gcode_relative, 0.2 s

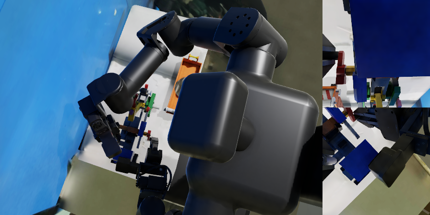R 310 75 126, -25 23 -94, 67 74 0, 15. L 176 32 30, 21 -67 -71, 3 -72 69, 14. Camera 124 99 1150, 6 -18 -98, -95 -32 0

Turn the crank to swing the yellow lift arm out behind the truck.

T1 G91 G1 X0.0 Y0.0 Z0.0 A0.0 B0.0 C0.0 S0.0
T2 G91 G1 X0.1 Y4.5 Z5.3 A0.0 B0.0 C0.0 S0.0
